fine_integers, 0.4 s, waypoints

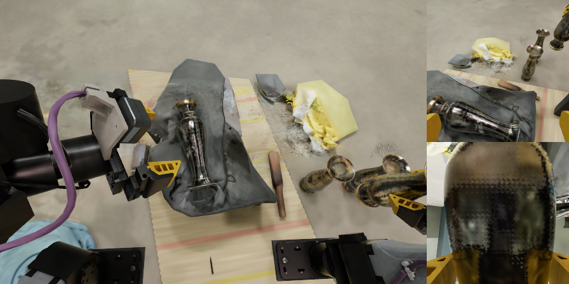R 134 -427 414, 68 51 -53, -63 77 -7, 66. L 199 72 564, 40 -81 -43, -89 -45 2, 89. Camera 55 1 887, 39 -4 -92, -4 -100 2
13369,-42722,41389,-7561,20044,3277,6603,19938,7213,56356,19295,-11709,12120,8915

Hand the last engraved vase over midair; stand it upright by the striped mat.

7855,-49444,30792,-3180,20803,2185,4607,19945,7411,55972,19475,-11692,12052,8994
